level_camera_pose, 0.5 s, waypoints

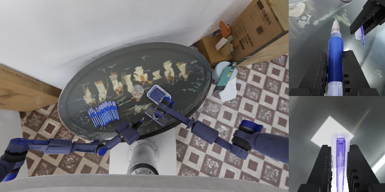R 78 908 52, 1 100 -1, 80 -1 -60, 9. L -31 875 10, 72 44 54, 70 -49 -52, 9. Base. Head 0 76. Camera 932, 0 97 22, 100 0 0
R520727263501600499580499440009 L492719252572544554570451448009 B500500500 E500500

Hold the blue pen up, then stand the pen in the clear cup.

R519728263501600499580499440000 L492719252572545554570451448000
